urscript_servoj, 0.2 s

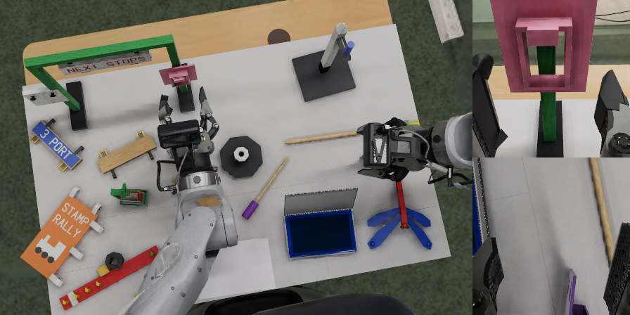R joints -45 -18 28 -98 -44 -47 14, 369 -229 150, 15 69 -71, 98 -22 0, 66. L joints 72 -87 -47 -67 65 38 24, 529 70 147, 100 1 0, 1 -100 -1, 57. Camera 225 27 1186, 17 -3 -99, -17 -98 0
servoj([-0.7897, -0.3100, 0.4800, -1.7097, -0.7689, -0.8117, 0.2511]) # right
rq_move(116) # right
servoj([1.2487, -1.5211, -0.8150, -1.1662, 1.1423, 0.6616, 0.4126]) # left
rq_move(134) # left

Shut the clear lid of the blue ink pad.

rq_move(115) # right
servoj([1.2772, -1.5078, -0.8092, -1.1993, 1.1485, 0.6730, 0.4131]) # left
rq_move(115) # left
